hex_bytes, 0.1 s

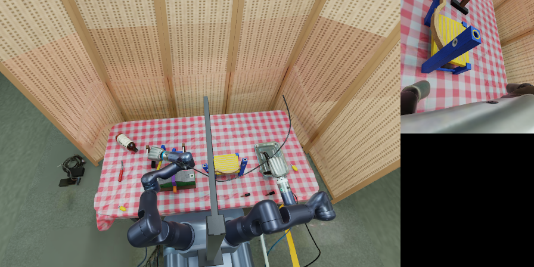R 322 1072 532, -68 55 49, -1 -67 74, 96, tips -15 68 141, -24 151 148, -30 76 98, -43 78 82, -58 81 72. L -269 1128 640, 14 77 62, -98 1 21, 18, tips -4 93 113, 16 109 145, 17 78 90, 32 83 76, 51 85 69. Camera 1282, -2 83 56, 100 2 0

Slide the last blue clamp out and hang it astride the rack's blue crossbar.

8008008008008008000008008008008008008008008008008008008008008008008357FB844800800800FFF800800800800800800800800800800800800800800800
